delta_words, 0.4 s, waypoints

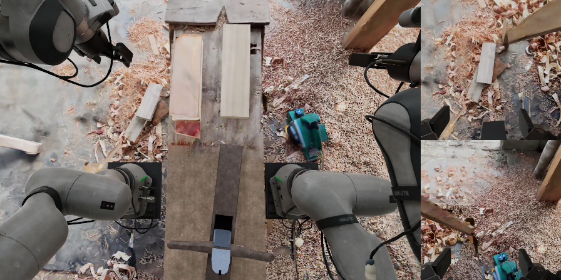R 411 517 260, 1 87 50, 100 0 -3, 89. L -297 634 301, 2 100 -2, 99 -2 -14, 89. Camera 1175, 1 100 9, 100 -1 0

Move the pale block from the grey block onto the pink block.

L left 12 down 151 away 7 tipaway 1 cw 3 tipleft 1 close 1
